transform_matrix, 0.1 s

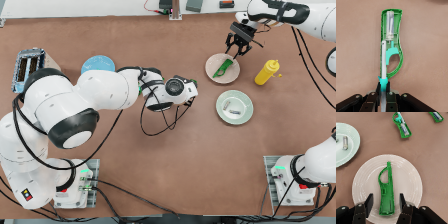R 606 -292 108, -35 36 -87, 71 70 0, 51. L 365 -11 34, 22 -11 -97, -44 -90 0, 12. Camera -40 44 1050, 33 1 -95, -2 -100 -2
right matrix: -0.611 0.710 -0.350 0.606 0.613 0.704 0.358 -0.292 0.501 0.004 -0.866 0.108; gripper: 0.051
left matrix: 0.872 -0.437 0.222 0.365 -0.423 -0.900 -0.108 -0.011 0.247 0.000 -0.969 0.034; gripper: 0.012

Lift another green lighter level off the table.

right matrix: -0.611 0.710 -0.350 0.606 0.614 0.704 0.357 -0.292 0.500 0.003 -0.866 0.108; gripper: 0.052
left matrix: 0.771 -0.609 0.190 0.385 -0.590 -0.794 -0.147 -0.004 0.240 0.001 -0.971 0.059; gripper: 0.000
